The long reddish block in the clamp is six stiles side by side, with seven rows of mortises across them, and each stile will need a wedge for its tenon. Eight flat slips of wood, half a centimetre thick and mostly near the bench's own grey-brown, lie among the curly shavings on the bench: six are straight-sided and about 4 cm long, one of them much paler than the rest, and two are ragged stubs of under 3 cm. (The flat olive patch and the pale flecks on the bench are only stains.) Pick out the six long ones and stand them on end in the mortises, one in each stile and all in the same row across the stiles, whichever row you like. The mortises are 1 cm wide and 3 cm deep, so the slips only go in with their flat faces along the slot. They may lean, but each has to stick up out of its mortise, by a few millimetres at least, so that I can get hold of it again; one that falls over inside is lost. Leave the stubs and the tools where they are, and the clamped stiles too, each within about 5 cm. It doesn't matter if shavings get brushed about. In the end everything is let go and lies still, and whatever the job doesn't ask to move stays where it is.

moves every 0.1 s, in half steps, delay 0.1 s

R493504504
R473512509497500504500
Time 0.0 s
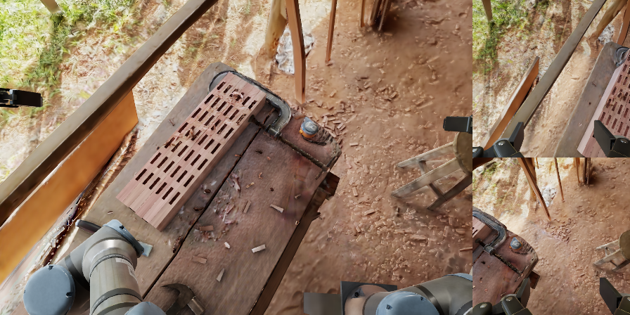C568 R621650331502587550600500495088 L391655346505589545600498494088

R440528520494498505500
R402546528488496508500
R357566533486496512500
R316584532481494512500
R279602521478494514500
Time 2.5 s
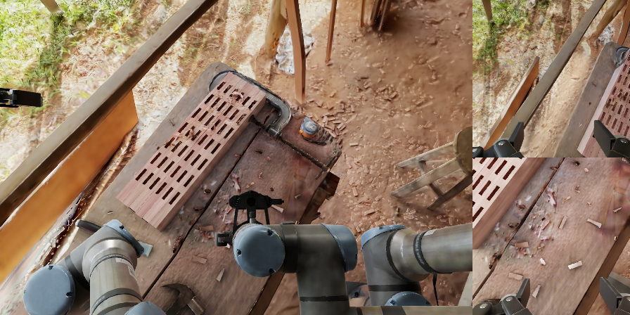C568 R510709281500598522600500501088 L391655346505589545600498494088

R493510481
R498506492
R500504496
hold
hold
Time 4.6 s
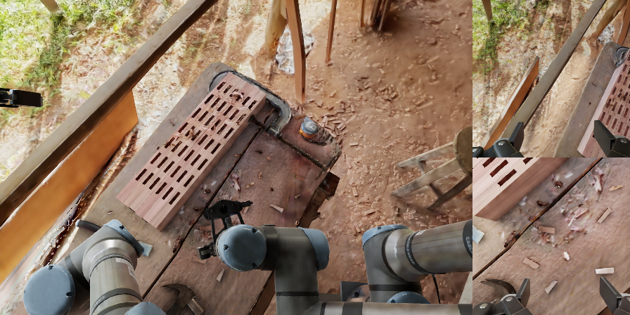C568 R496724279487598512594509533088 L391655346505589545600498494088

R430582525496432527500
R436580529499430530500
R442578532505428531500
R450574535509426536500
R458568537515426537500
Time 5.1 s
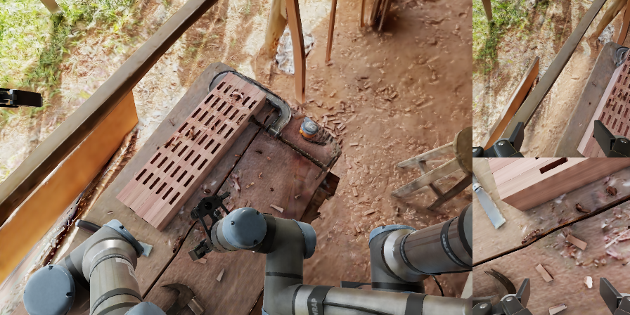C568 R485737283470595503574522564088 L391655346505589545600498494088

R468562539517426538500
R477556539523428540500
R486548539527430540500
R494542537529432539500
R504534534534436539500
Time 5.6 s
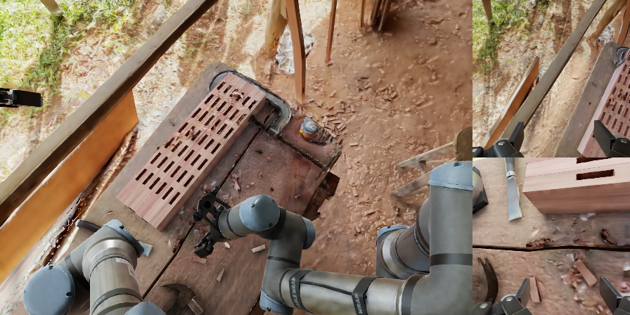C568 R481746289451587497540525588088 L391655346505589545600498494088

R509528531534440536500
R514522527536446535500
R518516522534450532500
R519512519533456530500
R520508517529462526500
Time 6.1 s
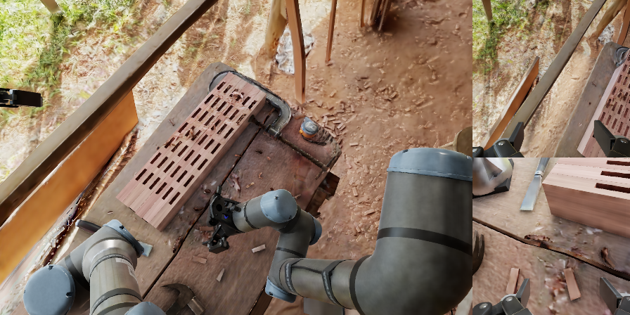C568 R483750293436577495506511599088 L391655346505589545600498494088

R520504512527468522500
R516502510521476519500
R513500507515482512500
R509500504511490508500
R505500502506494504500
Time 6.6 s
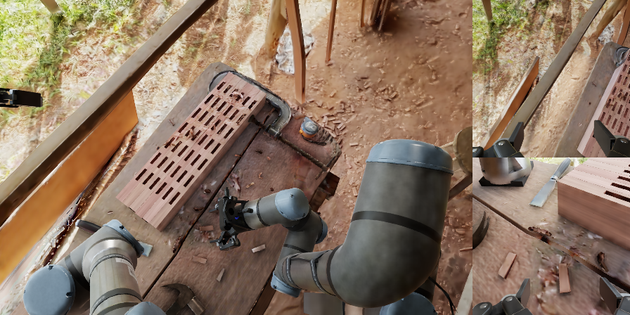C568 R485750295430571495493501600088 L391655346505589545600498494088

hold
hold
hold
hold
hold
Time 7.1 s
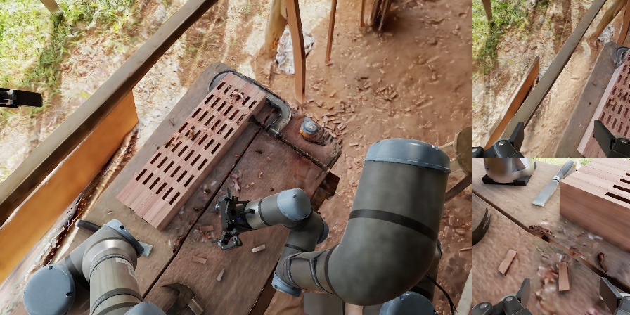C568 R485750295430571495492499600088 L391655346505589545600498494088

R498502501498500501460
R498506501498500501460
R496506500498500501460
R496506500
R496506500500500500460
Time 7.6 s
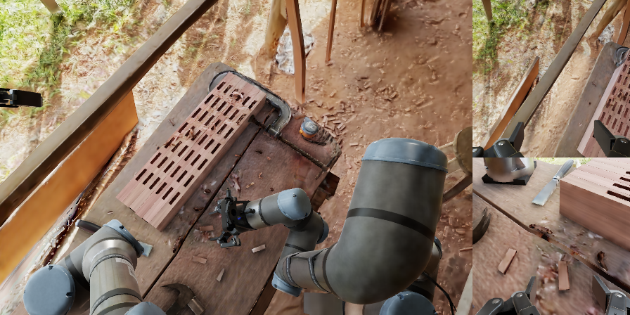C568 R485751295430571494492500600059 L391655346505589545600498494088

R496506500500500500471
R496506500500500500483
R494506501500500500483
R493506499
R493506499
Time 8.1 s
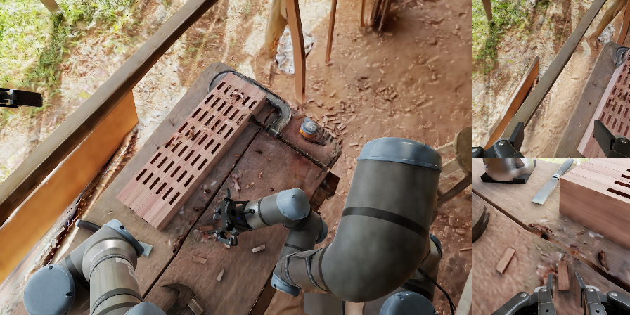C568 R485752295430571494492500600030 L391655346505589545600498494088

R495506498
R495506498
R497506499
R497506499
R497504499
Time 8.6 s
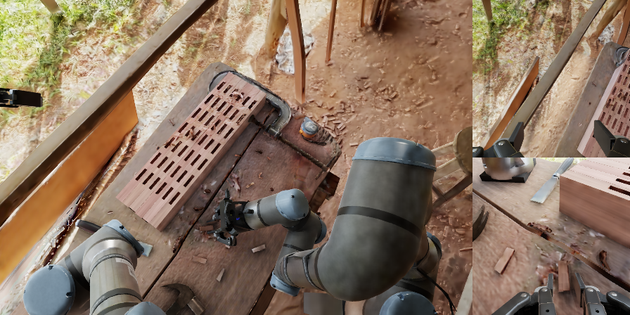C568 R485753295430571494492500600030 L391655346505589545600498494088

R497502499
hold
hold
hold
R497500499500500500470
R497500499500500500470
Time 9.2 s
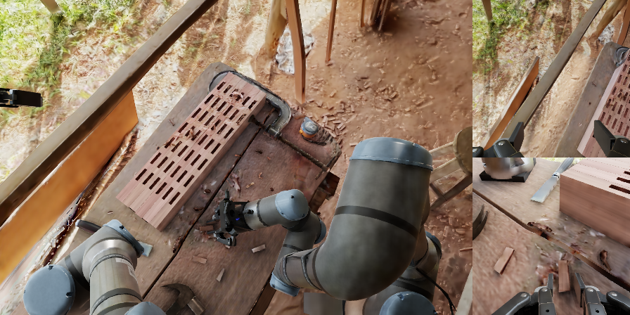C568 R484753295430571494492500600030 L391655346505589545600498494088

R500500500500500500470
hold
R500500500500500500483
R500502500500500500486
R500502500500500500486
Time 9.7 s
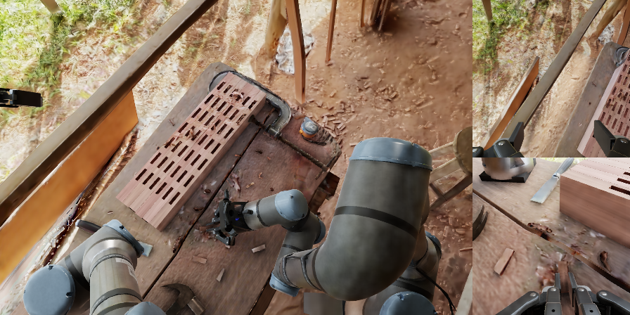C568 R484753295430571494492500600014 L391655346505589545600498494088

R500500500500500500486
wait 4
R502482499
R502462499
R492438511512490496490
R482420523522480495490
R470414538532470492490
R459412552538464491490
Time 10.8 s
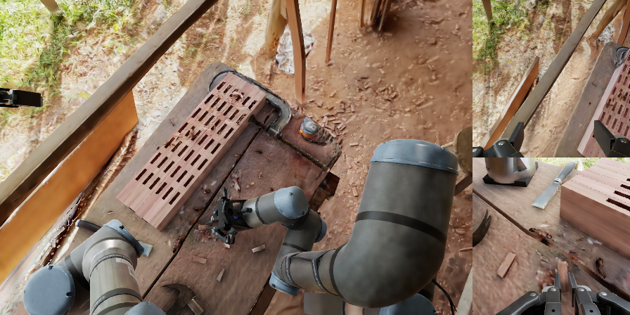C568 R483746296431572495487495599014 L391655346505589545600498494088

R453414562542460490490
R449416567544458489490
R446420570544458489490
R445422573543458487490
R444424574543458487490
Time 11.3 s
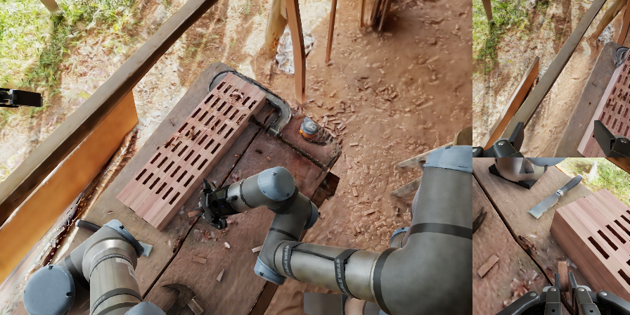C568 R475734305436577497466475590014 L391655346505589545600498494088

R443424577543458487490
R441426578544458489490
R441428578545456488490
R439428579545456488490
R439430579545456488490
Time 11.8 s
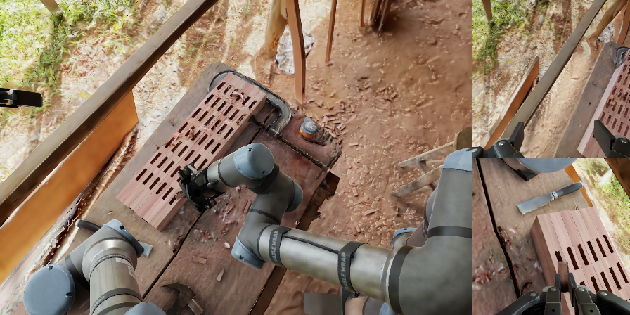C568 R466724317442581502445459573014 L391655346505589545600498494088

R455446561534468492490
R470464542521478493490
R483480524512488496490
R493488513506494499490
R497494508
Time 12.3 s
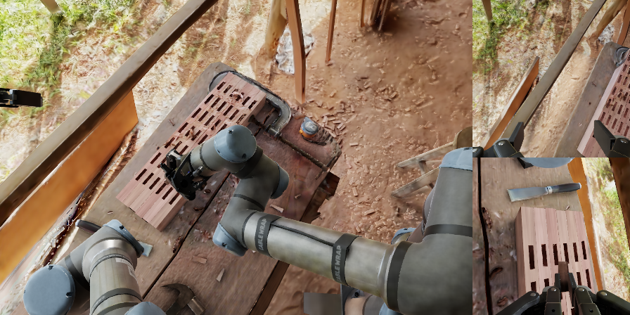C568 R461717324445583505434452558014 L391655346505589545600498494088

R500496504
hold
hold
hold
hold
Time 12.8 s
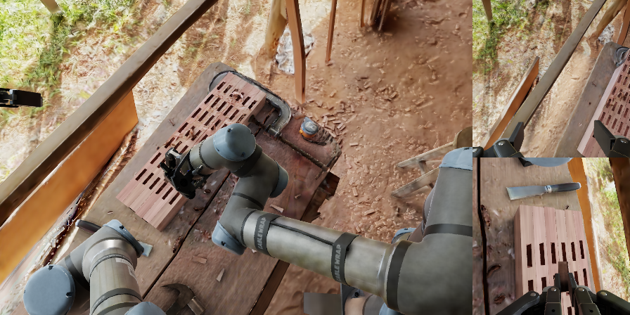C568 R461717325444583506434452557014 L391655346505589545600498494088

hold
R500500500
R496502502504496500490
R494506505511490499490
R490508512520482499490
R484514517528472497490
R479516520537464497490
R475516526543458496490
R473518530551452494490
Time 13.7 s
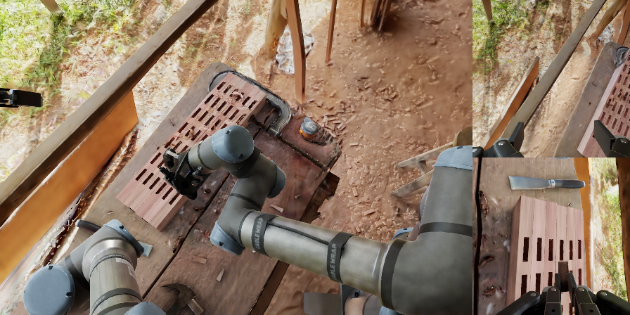C568 R459718327444582510427446542014 L391655346505589545600498494088

R469520532555448494490
R466522535561444491490
R465522536564440489490
R466522538568438488490
R464522539570436484490
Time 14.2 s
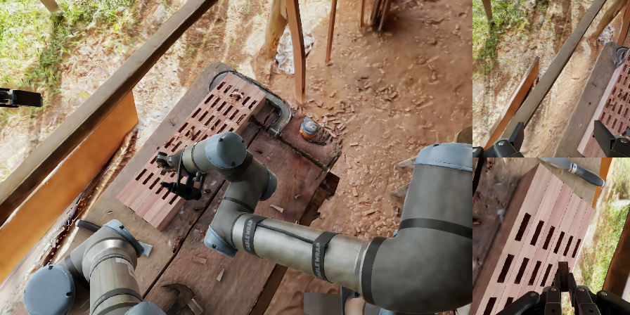C568 R455721333443580519419442502014 L391655346505589545600498494088

R466522538571436481490
R466522538571436481490
R467522537570438479490
R469520536568440479490
R470518533567444477490
